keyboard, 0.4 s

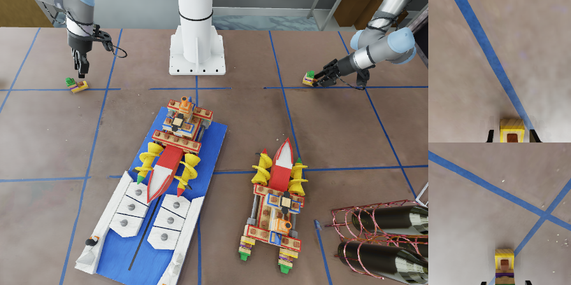R -520 628 597, -43 86 -26, 51 0 -86, 49. L 509 681 644, -47 86 19, -37 0 -93, 49. Camera 705, 4 91 42, 100 -5 0

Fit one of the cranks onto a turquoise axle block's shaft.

-
